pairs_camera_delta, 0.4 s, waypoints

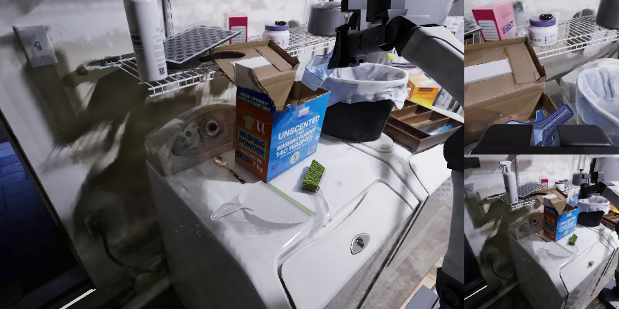R 282 -251 746, -27 -23 94, 96 -14 25, 1. Camera 564, 1 -82 -57

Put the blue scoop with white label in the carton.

position x=-47 y=-8 z=+16 rotation rx=+6.1 ry=+0.7 rz=-3.9 grip=-1
